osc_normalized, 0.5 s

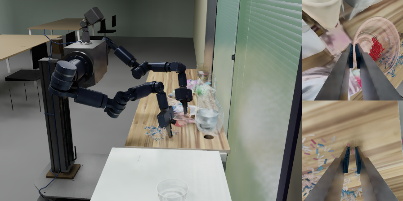R 510 -98 22, 23 -6 -97, -26 -97 0, 11. L 599 164 65, 13 -43 -89, -50 -81 32, 5. Camera 573 -1774 854, -10 93 -34, 99 11 0

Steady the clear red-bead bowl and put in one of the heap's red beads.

[-0.001, -0.009, -0.029, 0.000, 0.000, 0.000, 0.74, 0.000, 0.000, 0.000, 0.000, 0.000, 0.000, 0.98]
